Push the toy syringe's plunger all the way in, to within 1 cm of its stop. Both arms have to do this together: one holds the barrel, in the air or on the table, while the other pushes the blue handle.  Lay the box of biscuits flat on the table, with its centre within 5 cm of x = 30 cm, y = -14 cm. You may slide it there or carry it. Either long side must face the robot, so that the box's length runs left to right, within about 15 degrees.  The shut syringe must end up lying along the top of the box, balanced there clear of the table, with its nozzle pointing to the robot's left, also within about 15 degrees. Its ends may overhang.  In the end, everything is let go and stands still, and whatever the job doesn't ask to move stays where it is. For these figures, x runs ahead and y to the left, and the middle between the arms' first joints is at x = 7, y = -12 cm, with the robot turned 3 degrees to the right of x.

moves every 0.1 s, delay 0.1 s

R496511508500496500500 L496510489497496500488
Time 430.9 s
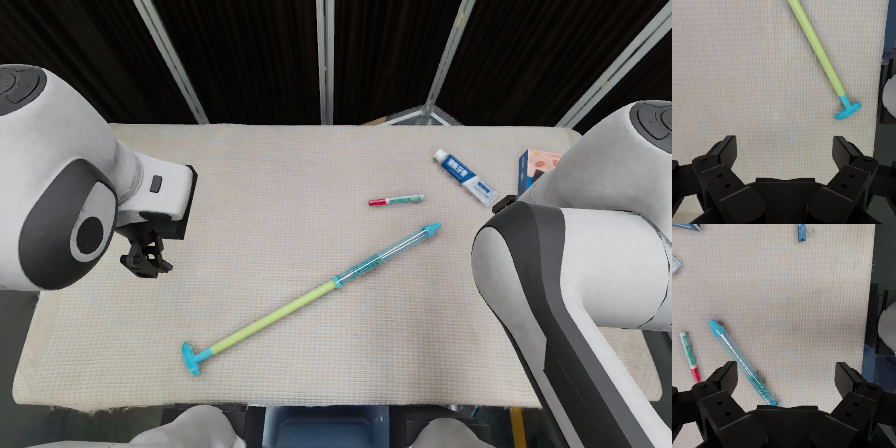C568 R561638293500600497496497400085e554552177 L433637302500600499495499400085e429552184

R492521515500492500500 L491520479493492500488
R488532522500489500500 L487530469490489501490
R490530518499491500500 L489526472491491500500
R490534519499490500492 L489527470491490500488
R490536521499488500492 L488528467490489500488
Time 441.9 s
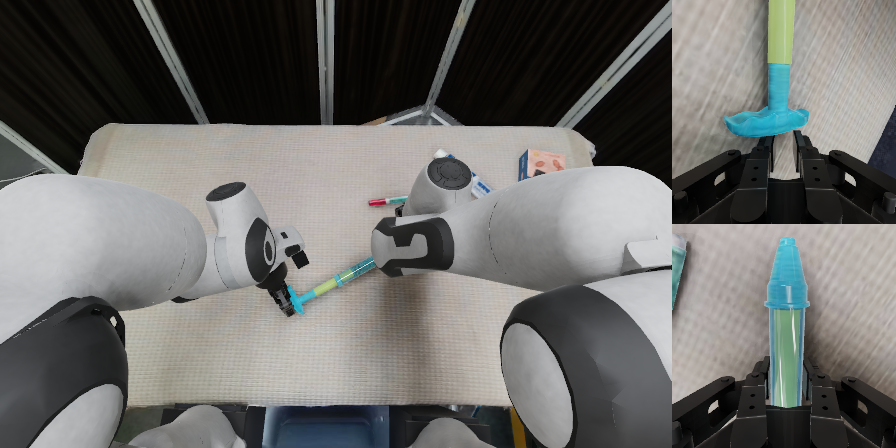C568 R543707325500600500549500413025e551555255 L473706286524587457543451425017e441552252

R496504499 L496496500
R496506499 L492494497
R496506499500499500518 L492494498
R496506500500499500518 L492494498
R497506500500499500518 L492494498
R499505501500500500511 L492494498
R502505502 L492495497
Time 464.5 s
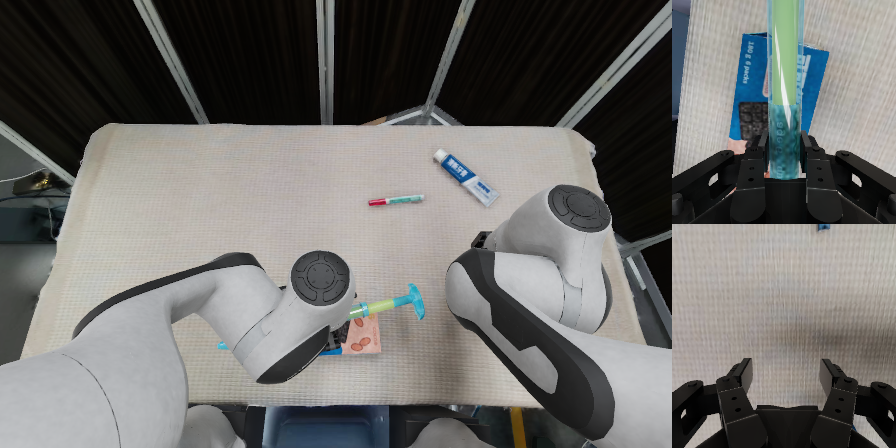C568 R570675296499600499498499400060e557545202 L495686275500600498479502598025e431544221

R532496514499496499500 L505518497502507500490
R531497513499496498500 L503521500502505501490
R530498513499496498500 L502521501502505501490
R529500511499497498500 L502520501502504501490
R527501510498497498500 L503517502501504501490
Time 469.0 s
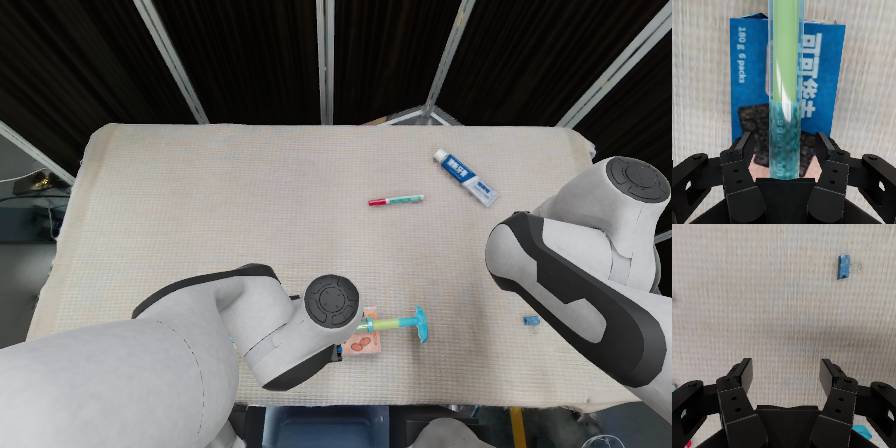C568 R583672303500600500502500400060e559544208 L497696274500600500490500599055e439545229

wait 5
L500485499
L500469499
L495447501499500500517
L490428501499500499517
L477419505499499499527e391509460
L464417507500499498518e384518458
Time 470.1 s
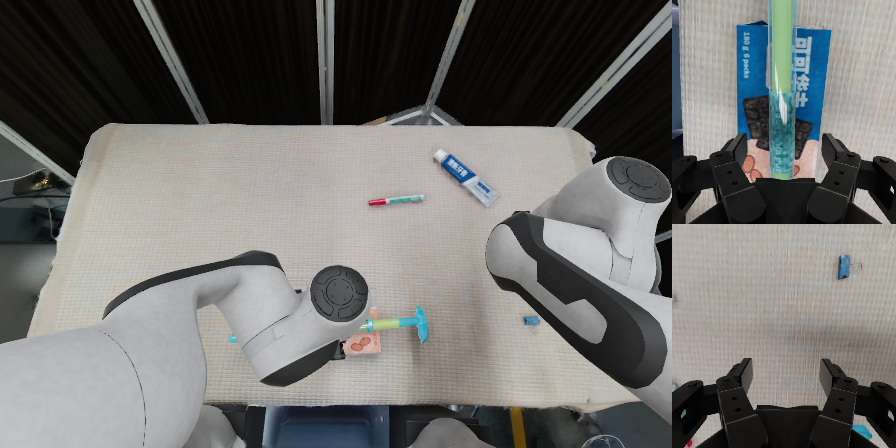C568 R583672303500600500502500400060e559544208 L497683276498600500490499600075e426545224

L454421507500499498510
L450426504499500497500
L463448498499500497500e422532468
L475468496499501497500e448524480
L486486493499502498500
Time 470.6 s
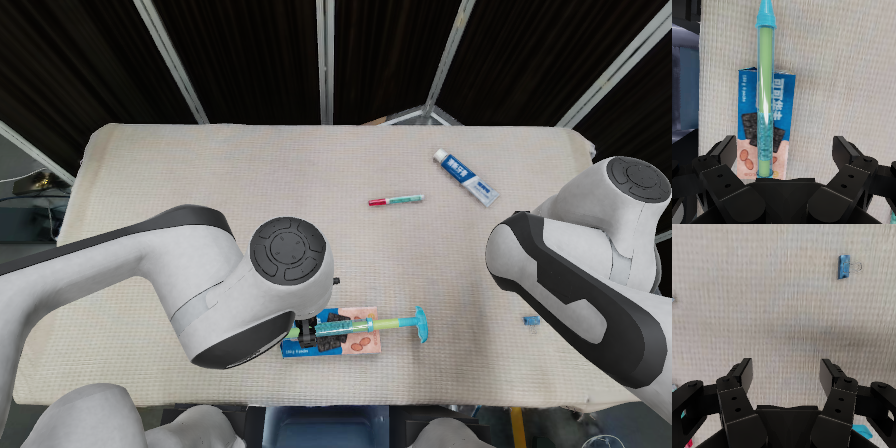C568 R583672303500600500502500400060e559544208 L484659281500600502487498599085e399551213

L492497491498503500500
L494501490498503501500
L495501491498503501500
L495500492498502501500
L494499493498502501500
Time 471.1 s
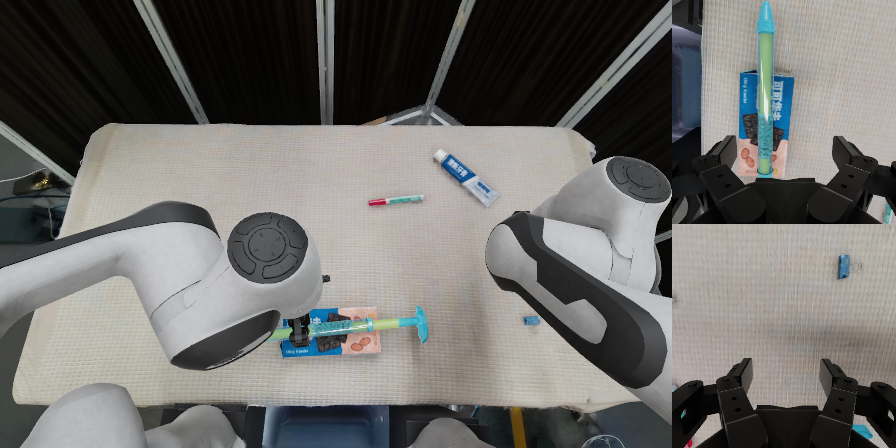C568 R583672303500600500502500400060e559544208 L484659280501600502488498599085e394553212

L494499493
L494499493
L495499493
L495499494
L496499494
L496498495
L496498495
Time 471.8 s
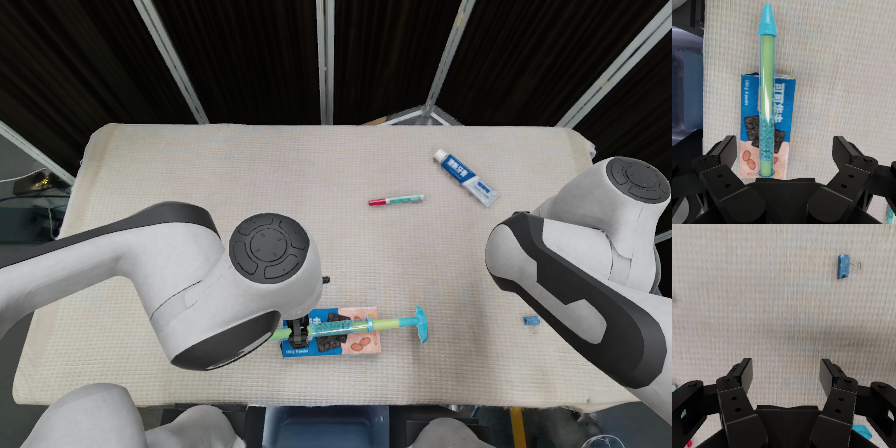C568 R583672303500600500502500400060e559544208 L483659280499600501488499599085e394553212

L497498495
L497498495
L497498495
L497498495
L497498495
L497498496
L498498497
L499499498
L499500498
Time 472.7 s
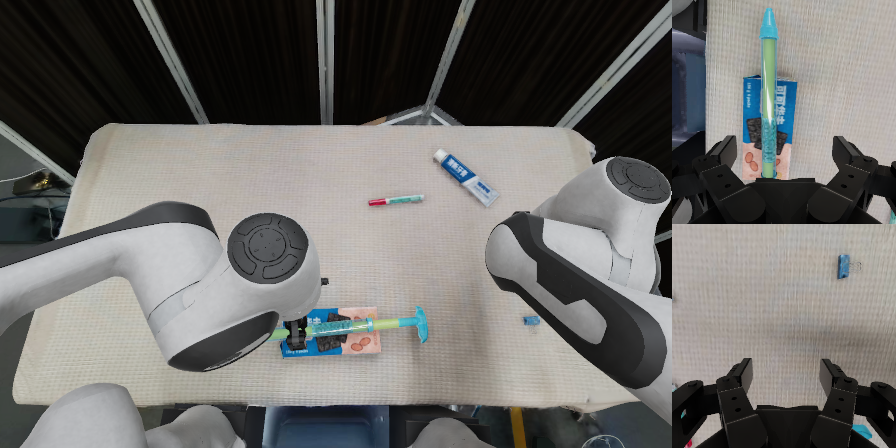C568 R583672303500600500502500400060e559544208 L482658279499600500489500599085e393554211

L499500498
hold
hold
hold
hold
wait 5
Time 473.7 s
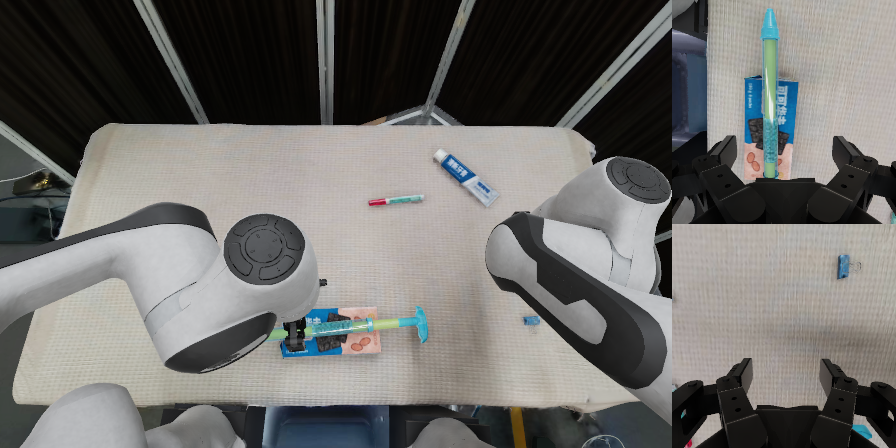C568 R583672303500600500502500400060e559544208 L482658278500600500489500599085e392554211

hold
hold
hold
hold
hold
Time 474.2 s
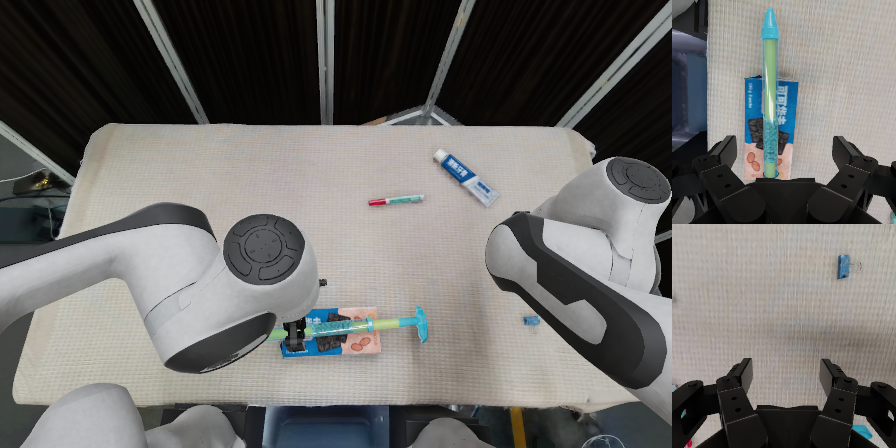C568 R583672303500600500502500400060e559544208 L482658278500600500489500599085e392554211

done
